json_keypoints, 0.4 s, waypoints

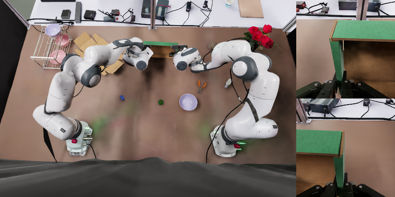R 670 -194 61, 76 -1 -65, 2 -100 4, 10. L 672 80 57, 76 0 -64, 0 -100 0, 10. Camera -147 4 1219, 32 2 -95, 3 -100 -1
{"right": {"points": [578.4, -192.4, 139.0, 669.4, -178.8, 60.4, 669.9, -208.8, 61.6]}, "left": {"points": [580.0, 79.6, 134.3, 671.9, 65.0, 57.0, 671.7, 94.8, 57.0]}}

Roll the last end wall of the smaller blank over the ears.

{"right": {"points": [578.8, -192.0, 137.6, 669.6, -169.1, 58.6, 670.4, -217.6, 60.5]}, "left": {"points": [580.7, 82.2, 135.1, 672.7, 72.1, 58.0, 672.7, 92.1, 58.0]}}
